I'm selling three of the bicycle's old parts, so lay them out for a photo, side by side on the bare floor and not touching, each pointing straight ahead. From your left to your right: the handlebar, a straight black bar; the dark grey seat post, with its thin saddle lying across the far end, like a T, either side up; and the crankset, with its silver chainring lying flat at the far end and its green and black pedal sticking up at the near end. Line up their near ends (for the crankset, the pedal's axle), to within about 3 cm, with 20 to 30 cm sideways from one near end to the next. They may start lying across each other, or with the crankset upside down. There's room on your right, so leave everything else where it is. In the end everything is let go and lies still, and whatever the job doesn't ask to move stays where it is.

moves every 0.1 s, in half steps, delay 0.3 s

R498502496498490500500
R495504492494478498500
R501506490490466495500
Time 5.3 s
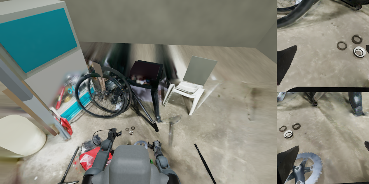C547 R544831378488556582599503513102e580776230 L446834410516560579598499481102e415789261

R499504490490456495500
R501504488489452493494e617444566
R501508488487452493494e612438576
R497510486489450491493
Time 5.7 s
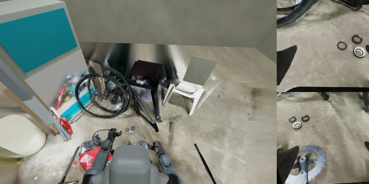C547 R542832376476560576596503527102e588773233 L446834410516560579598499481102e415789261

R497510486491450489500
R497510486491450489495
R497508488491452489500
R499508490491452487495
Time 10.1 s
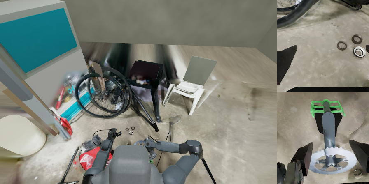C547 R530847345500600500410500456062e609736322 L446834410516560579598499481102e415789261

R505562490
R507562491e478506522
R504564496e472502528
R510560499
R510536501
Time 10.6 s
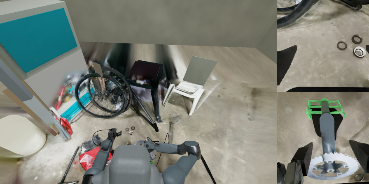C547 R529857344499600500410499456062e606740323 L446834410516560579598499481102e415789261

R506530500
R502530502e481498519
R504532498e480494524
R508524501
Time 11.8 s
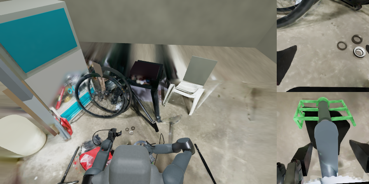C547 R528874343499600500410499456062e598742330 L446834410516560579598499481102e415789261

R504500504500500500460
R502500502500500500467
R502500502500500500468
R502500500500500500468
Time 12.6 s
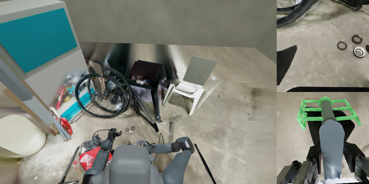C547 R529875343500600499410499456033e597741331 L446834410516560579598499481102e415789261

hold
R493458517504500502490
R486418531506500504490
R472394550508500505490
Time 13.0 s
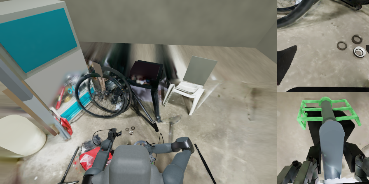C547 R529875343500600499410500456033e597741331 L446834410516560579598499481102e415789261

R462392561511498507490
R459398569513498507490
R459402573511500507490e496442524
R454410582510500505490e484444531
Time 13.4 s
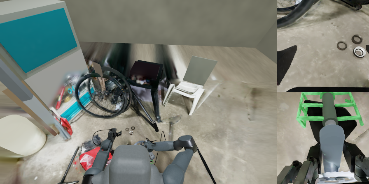C547 R528861348499600502410500456032e600734332 L446834410516560579598499481102e415789261

R454418592512498505490
R456418585512498505490
R460410581512500505490
R468394560512500505490e495432514
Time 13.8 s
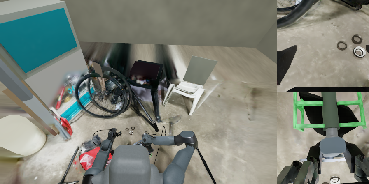C547 R521844361496600507410500456032e599723336 L446834410516560579598499481102e415789261

R477384542511500507490e506422506
R486422525508498503490
R493468517506500502490
R494492504
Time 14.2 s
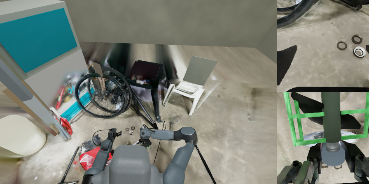C547 R515827372493599512410500456032e597715339 L446834410516560579598499481102e415789261

R494494502
R494494502
R494494504
R494494504
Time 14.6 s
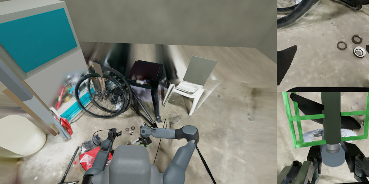C547 R514821374493599515410500456032e598709339 L446834410516560579598499481102e415789261

R496496504
R498496504
hold
hold
hold
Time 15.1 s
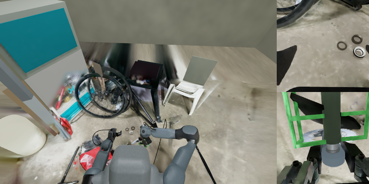C547 R514821375492599515410500456032e598709339 L446834410516560579598499481102e415789261

hold
R514500493498510498490
R527500486494520498490
R545502479490534497490
R556502474488544495490
R564502469488546497490
R564500469486548499490
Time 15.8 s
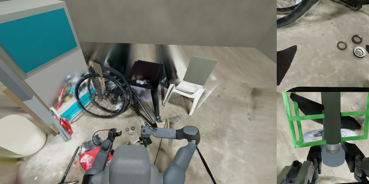C547 R517820373494599513406499466032e600709338 L446834410516560579598499481102e415789261

R564500467486548499490
R562500469486548499490
R564502469486548501490
R564502469486548503490
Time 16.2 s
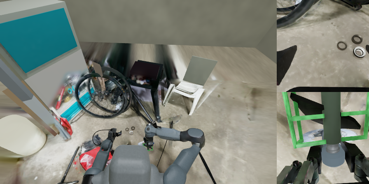C547 R528821367499600505400499495032e606709333 L446834410516560579598499481102e415789261

R564504475486550505490
R563504479484550505490
R566504491486550507490
R566504499486550507490
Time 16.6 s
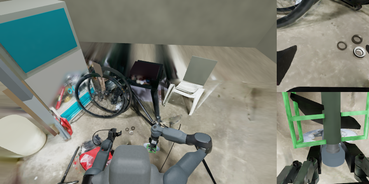C547 R542820361498600495406499534032e615709323 L446834410516560579598499481102e415789261

R564506503489550509490
R563506505489550509490
R565504505489552511490
R565504505491550511490
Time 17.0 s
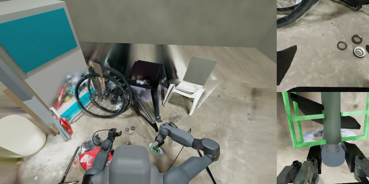C547 R555820359489599488423499564032e622709312 L446834410516560579598499481102e415789261

R567506507493550513490
R565506505493550513490
R567504505493552513490
R565504505495552514490
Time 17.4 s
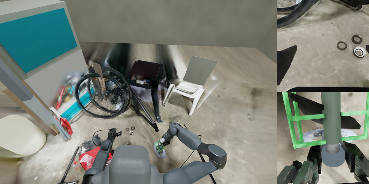C547 R566820360479597487447500585032e626709302 L446834410516560579598499481102e415789261

R565504505497550514490
R567506505497550514490
R565506505499550514490
R565504505501552514490
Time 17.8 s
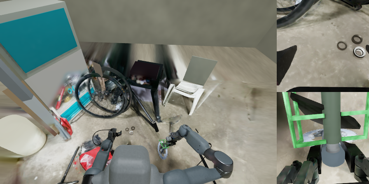C547 R579821362464593495484500599032e630709290 L446834410516560579598499481102e415789261

R564504503501552514490
R564504503503550514490
R564506503505550514490
R566508501503550514490
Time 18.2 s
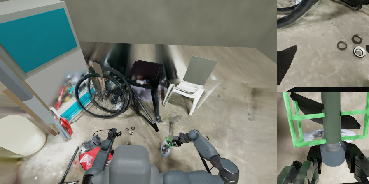C547 R592821364456589510520499598032e632708279 L446834410516560579598499481102e415789261

R567508505505550514490
R565506513507550512490
R566504523509550511490
R564504531509548511490
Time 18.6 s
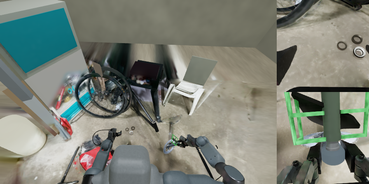C547 R604821366454584530553499585032e633707270 L446834410516560579598499481102e415789261

R567504537509548509490
R567504541511550507490
R565504541513550507490
R563504540512548505490
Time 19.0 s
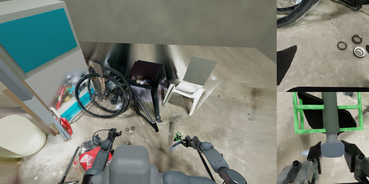C547 R616820372460578548577500564032e633706266 L446834410516560579598499481102e415789261

R561504540512546505490
R557502542512544503490
R545502535510536503490
R538502529510532501490
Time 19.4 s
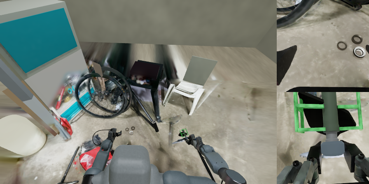C547 R632820382480571568596500528032e633706266 L446834410516560579598499481102e415789261

R526502520508522499490
R517502515506514500490
R507502508502508502490
R504500504
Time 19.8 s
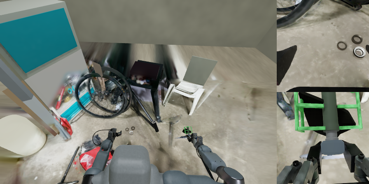C547 R641820389497566575600500504032e633707269 L446834410516560579598499481102e415789261

R504498500
R504496502
R504496502
R504496504
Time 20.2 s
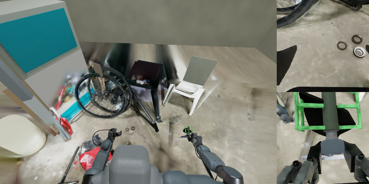C547 R642821390501565576600500498032e633707270 L446834410516560579598499481102e415789261

R502496504
R502498502
hold
hold
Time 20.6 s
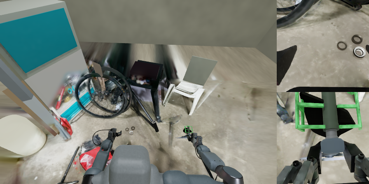C547 R642821391501565576600500498032e633707270 L446834410516560579598499481102e415789261

hold
R501524482
R501548462502500498490
R500568446
R499558432498500500490
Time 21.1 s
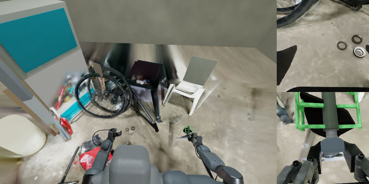C547 R643820391502564577600500498032e633707270 L446834410516560579598499481102e415789261

R499540428502500500490
R498534422
R496538420500500500490
R494542416500498500490
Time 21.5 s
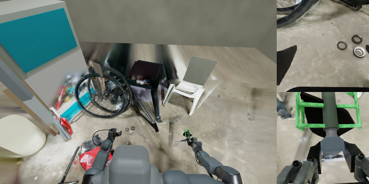C547 R643829382502562578600499497032e633708272 L446834410516560579598499481102e415789261

R495546410500498500490
R495554408498500500490
R496558412498500500490
R494560416498498500490
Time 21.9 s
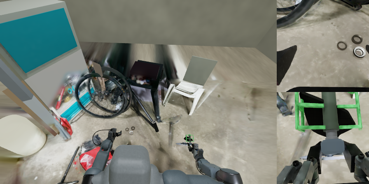C547 R643833370503558582600499498032e633708270 L446834410516560579598499481102e415789261

R494568416496498500490
R489564433
R492548448498500502490
R496544448
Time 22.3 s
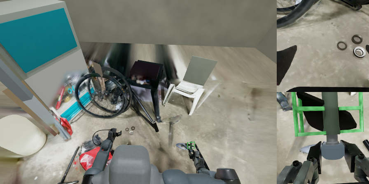C547 R643840357503554584600499497032e633711273 L446834410516560579598499481102e415789261

R497558436504500502490e486572411
R500574420504500500490e477590397
R507586407504502500490e466604384
R521592398504504498490e453612383
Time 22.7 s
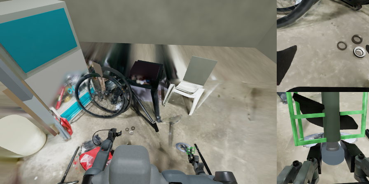C547 R642846351503554584600499497032e632717271 L446834410516560579598499481102e415789261

R533594399502506496490e442610394
R530586414498508498490
R520558448496504498490
R511548463
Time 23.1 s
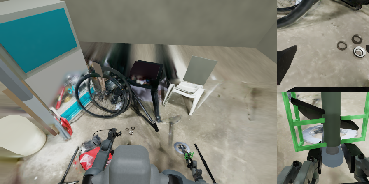C547 R638856345499548588600501501032e627733256 L446834410516560579598499481102e415789261

R508544471498502498490e462550473
R506544473e458554471
R506540473
R508534475496502500490
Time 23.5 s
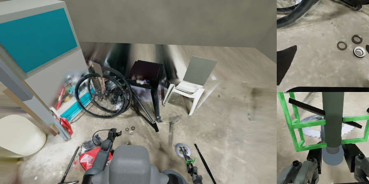C547 R641868335501547588600499499032e619748247 L446834410516560579598499481102e415789261

R506532475
R506530477e471530486
R504530478496502500490e467532484
R504526478
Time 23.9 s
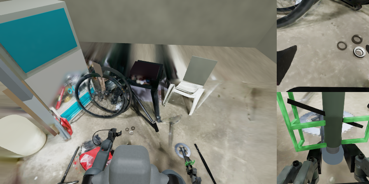C547 R641873333501545589600499499032e612756244 L446834410516560579598499481102e415789261

R504526478
R505522480
R505518482e487510493
R503514482e491506493
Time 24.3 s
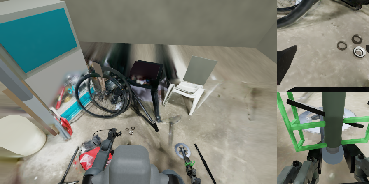C547 R641876332502544590600499499032e608761243 L446834410516560579598499481102e415789261

R503512482
R501512484
R501512484
R501510486
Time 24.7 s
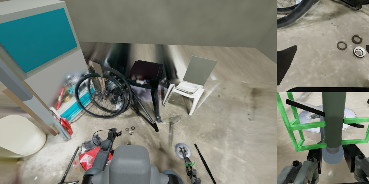C547 R642877332502545589600499499032e606763243 L446834410516560579598499481102e415789261

R499508488
R499506492
R498504496
hold
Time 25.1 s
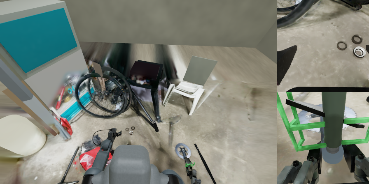C547 R642878330502546589600499498032e606762242 L446834410516560579598499481102e415789261

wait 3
R498508500
R498516500
R498522502502500502514
R498522504e469536516
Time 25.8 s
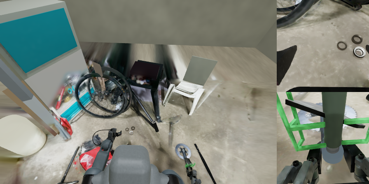C547 R642878330502547588600499498032e606763243 L446834410516560579598499481102e415789261

R498520506502500500518e469534514
R509508515504504498511
R509496487502502498506
R501490454
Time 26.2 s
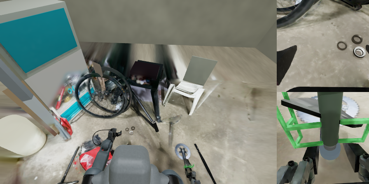C547 R641884327501548588600500499043e602768245 L446834410516560579598499481102e415789261

R499480432494500500500
R497472434490500501500e512448421
R491470459e501462436
R495444458490502501500
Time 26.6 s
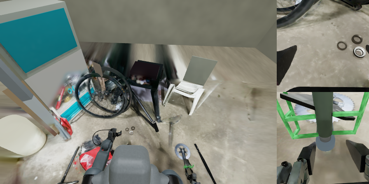C547 R642884321503549587600499497051e600768242 L446834410516560579598499481102e415789261

R496420444476500502500
R487390455474494502500
R477380482480496503500e553332460
R474376502482496503500e539340479
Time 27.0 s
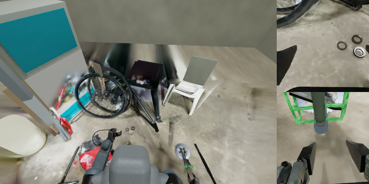C547 R643880311504555583600499495051e603758230 L446834410516560579598499481102e415789261

R483372509484496503500
R485416517492496503500
R485468513
R490494507
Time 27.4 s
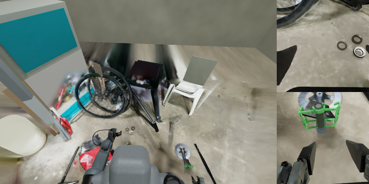C547 R644856302504571570600498496051e616722221 L446834410516560579598499481102e415789261

R495494510
R497494510
R497494510
R497496508
